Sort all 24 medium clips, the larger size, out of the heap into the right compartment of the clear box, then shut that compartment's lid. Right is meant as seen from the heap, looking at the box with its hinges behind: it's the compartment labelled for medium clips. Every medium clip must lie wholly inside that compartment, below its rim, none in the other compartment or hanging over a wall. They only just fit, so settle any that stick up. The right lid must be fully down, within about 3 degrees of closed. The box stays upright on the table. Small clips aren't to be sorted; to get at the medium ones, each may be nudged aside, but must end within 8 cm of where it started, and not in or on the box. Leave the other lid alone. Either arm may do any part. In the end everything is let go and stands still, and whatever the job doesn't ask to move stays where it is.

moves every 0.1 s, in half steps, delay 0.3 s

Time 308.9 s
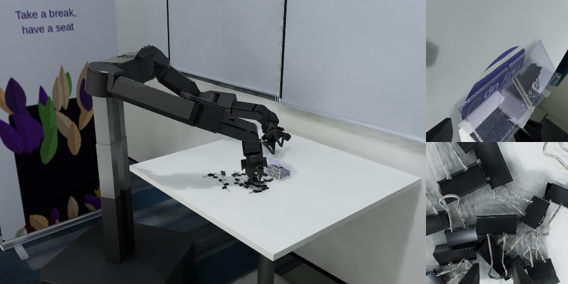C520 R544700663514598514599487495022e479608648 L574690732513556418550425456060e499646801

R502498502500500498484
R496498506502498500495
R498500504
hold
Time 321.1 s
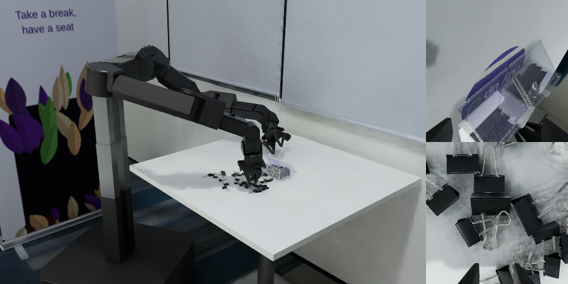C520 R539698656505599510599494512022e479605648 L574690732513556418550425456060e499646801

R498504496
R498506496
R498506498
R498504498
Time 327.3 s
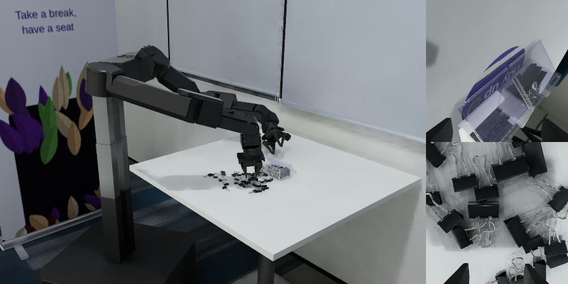C520 R537693662505598519600494507036e477604641 L574690732513556418550425456060e499646801

R493518512506502502500
R494520506
R494522500
R496522500
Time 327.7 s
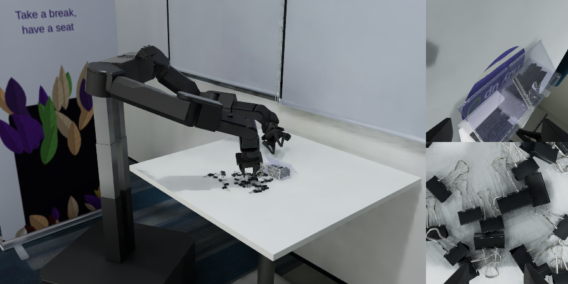C520 R537694667504596526600494504036e476606641 L574690732513556418550425456060e499646801

R498522502
R496520506
R494516504
R494510498
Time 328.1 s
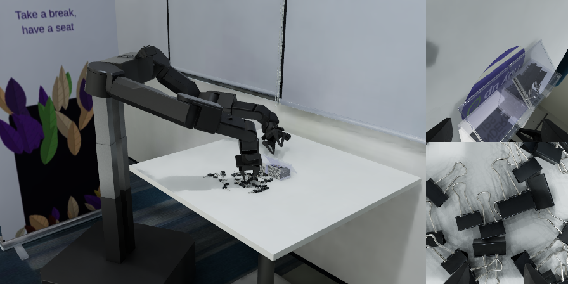C520 R537697668505596528600494503036e476608641 L574690732513556418550425456060e499646801

R496508498
R496508498
R496506498
R498506498
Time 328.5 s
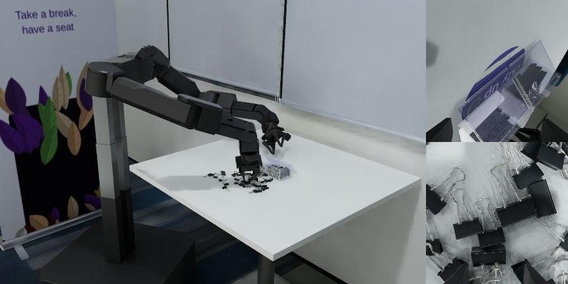C520 R537698668505596528600494503036e477609642 L574690732513556418550425456060e499646801

R498504502
hold
hold
hold
hold
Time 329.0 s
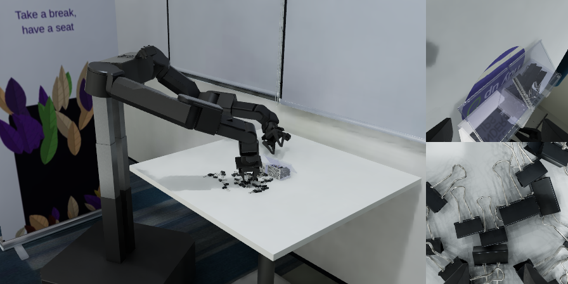C520 R536698668504596527600494503036e477609642 L574690732513556418550425456060e499646801

R496502502
R492506504502500502500
R492504506
R496502504
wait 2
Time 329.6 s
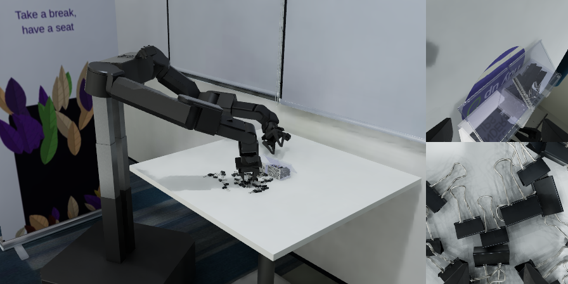C520 R536699668504596527600495503036e477609642 L574690732513556418550425456060e499646801

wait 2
R500504502
R500510504
R500514504
R500514502
R500514498
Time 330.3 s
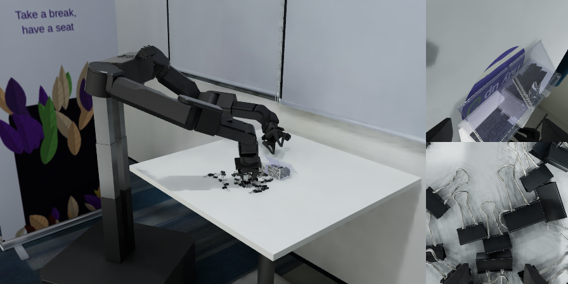C520 R536700669504596528600495503036e477610643 L574690732513556418550425456060e499646801

R502512494
R500512496
R500508496
R500504496
